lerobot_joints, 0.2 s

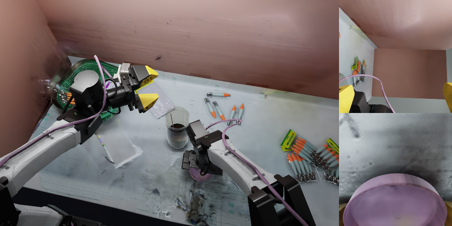R joints 36 114 77 -53 0 34, 289 -100 14, -1 -1 -100, 3 -100 1, 88. L joints -14 88 61 24 42 -90, 413 91 305, 55 -83 -5, 6 -2 100, 94. Camera 59 -28 799, 49 10 -87, 20 -98 0
{"right_j1.pos": 35.7, "right_j2.pos": 114.0, "right_j3.pos": 76.8, "right_j4.pos": -53.2, "right_j5.pos": 0.0, "right_j6.pos": 33.9, "right_grip.pos": 93, "left_j1.pos": -13.8, "left_j2.pos": 88.3, "left_j3.pos": 60.8, "left_j4.pos": 24.1, "left_j5.pos": 42.3, "left_j6.pos": -89.8, "left_grip.pos": 100}

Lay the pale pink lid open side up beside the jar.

{"right_j1.pos": 35.7, "right_j2.pos": 114.3, "right_j3.pos": 77.1, "right_j4.pos": -53.8, "right_j5.pos": 0.0, "right_j6.pos": 33.9, "right_grip.pos": 49, "left_j1.pos": -13.8, "left_j2.pos": 88.3, "left_j3.pos": 60.8, "left_j4.pos": 24.1, "left_j5.pos": 42.3, "left_j6.pos": -89.8, "left_grip.pos": 100}
